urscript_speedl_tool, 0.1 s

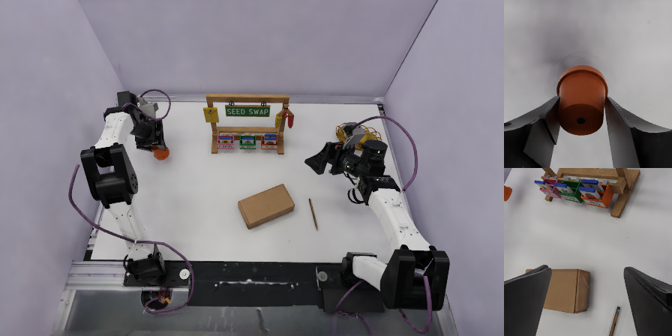R 221 774 478, -57 39 72, 80 45 39, 78. L -349 891 599, 20 92 34, 98 -21 -2, 49. Camera 974, 1 87 50, 100 -1 0

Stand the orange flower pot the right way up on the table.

speedl(in_tool([-0.016, -0.034, 0.031, 0.22, 0.00, 0.39]), a=5) # right
rq_move(34) # right
speedl(in_tool([-0.023, 0.139, -0.015, -0.43, 0.09, -0.14]), a=5) # left
rq_move(160) # left
